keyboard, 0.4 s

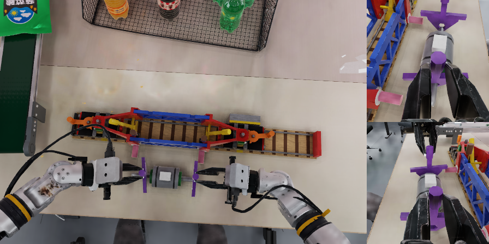R 38 750 72, -96 25 9, 10 1 100, 13. L -104 759 81, 87 49 8, 8 1 -100, 14. Camera 850, 0 97 26, 100 0 0

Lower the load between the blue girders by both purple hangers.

R> x13 L> x14
